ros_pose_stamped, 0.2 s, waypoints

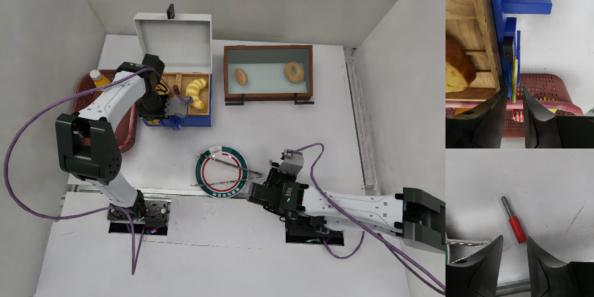R 143 -171 65, 75 -14 -64, -19 -98 -1, 30. L 326 291 102, 1 0 -100, -100 -4 -1, 16. Camera -26 25 839, 31 0 -95, 5 -100 2
right_pose: {position: {x: 0.1431, y: -0.1708, z: 0.0645}, orientation: {x: 0.902, y: -0.087, z: 0.421, w: 0.036}}
right_gripper: {position: 0.0297}
left_pose: {position: {x: 0.3258, y: 0.2905, z: 0.1025}, orientation: {x: -0.720, y: 0.694, z: -0.003, w: 0.004}}
left_gripper: {position: 0.0163}

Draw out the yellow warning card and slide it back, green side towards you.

right_pose: {position: {x: 0.1441, y: -0.1705, z: 0.0650}, orientation: {x: 0.902, y: -0.089, z: 0.420, w: 0.039}}
left_pose: {position: {x: 0.3265, y: 0.2904, z: 0.0972}, orientation: {x: -0.722, y: 0.692, z: -0.002, w: 0.003}}
left_gripper: {position: 0.0159}
